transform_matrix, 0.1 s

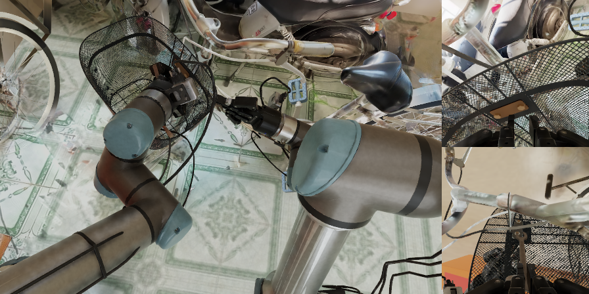R 535 -62 632, 26 90 35, 16 31 -94, 8. L 566 42 683, 81 -21 -54, -58 -37 -72, 22. Camera 57 -24 1304, 45 -4 -89, -6 -100 2
right matrix: 0.953 0.160 0.258 0.535 -0.297 0.314 0.902 -0.062 0.063 -0.936 0.347 0.632; gripper: 0.008
left matrix: 0.046 -0.583 0.811 0.566 -0.905 -0.369 -0.213 0.042 0.423 -0.724 -0.544 0.683; gripper: 0.022

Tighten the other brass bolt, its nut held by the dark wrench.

right matrix: 0.926 0.282 0.252 0.549 -0.336 0.307 0.890 -0.051 0.174 -0.909 0.379 0.624; gripper: 0.000
left matrix: 0.206 -0.710 0.673 0.579 -0.793 -0.524 -0.310 0.052 0.573 -0.470 -0.671 0.687
